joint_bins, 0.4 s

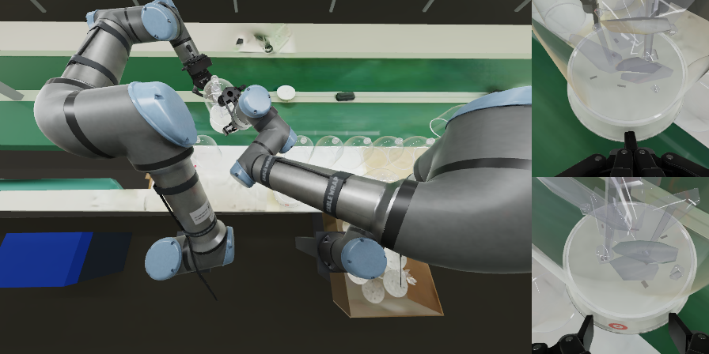R joints -35 -103 -111 -25 82 13, 507 123 173, 40 33 -86, 64 -77 1, 76. L joints -79 -125 -62 -111 75 155, 626 223 184, -40 -34 -85, -64 77 0, 0. Camera 71 -1 755, 33 0 -94, 0 -100 1

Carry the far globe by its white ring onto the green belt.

121 116 141 129 139 110 219 135 123 133 130 124 122 0
